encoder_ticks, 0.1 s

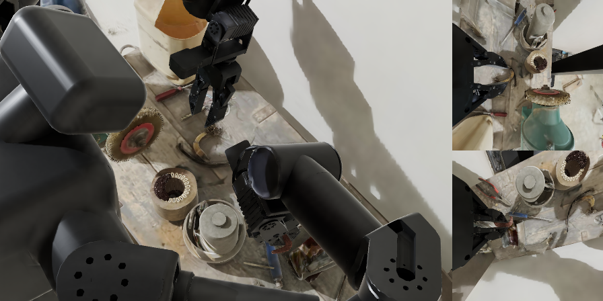R joints -94 -42 110 -127 -105 69 -45, 331 -147 174, 31 -4 -95, 93 -21 31, 12. L joints -79 44 -101 -80 -3 -46 -76, 350 188 151, -33 -6 -94, -14 99 -2, 39. Camera 12 -434 1200, 27 43 -86, 84 -54 0
979,1575,3296,597,855,2838,1535,12,1147,2547,898,1136,2010,1521,1184,39

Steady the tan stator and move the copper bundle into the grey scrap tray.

1009,1584,3308,619,919,2831,1580,0,1147,2547,898,1136,2010,1521,1184,40
